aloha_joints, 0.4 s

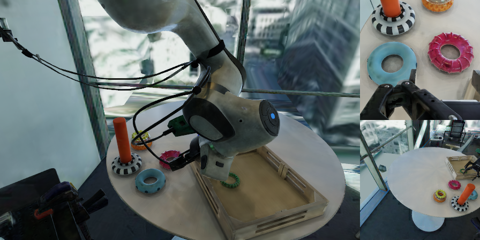R joints -13 34 -7 -115 51 114 29, 519 -31 83, -4 72 -70, 100 8 2, 76. Camera 206 -425 495, 55 69 -48, 78 -63 -1
[-0.226, 0.588, -0.131, -2.013, 0.891, 1.996, 0.507, 0.87]

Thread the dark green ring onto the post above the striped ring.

[-0.283, 0.750, -0.145, -1.742, 0.828, 1.858, 0.573, 0.86]
